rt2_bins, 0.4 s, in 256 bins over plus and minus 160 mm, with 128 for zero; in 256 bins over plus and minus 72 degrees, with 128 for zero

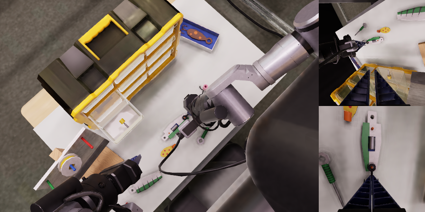R 223 -112 32, 19 21 -96, 98 4 20, 4. L 227 117 233, -3 -62 -78, 33 73 -59, 12. Camera 178 82 1016, 14 -14 -98, -71 -71 0

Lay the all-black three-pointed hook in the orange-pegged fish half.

0 128 128 122 128 128 128 255 128 128 128 128 128 128 228
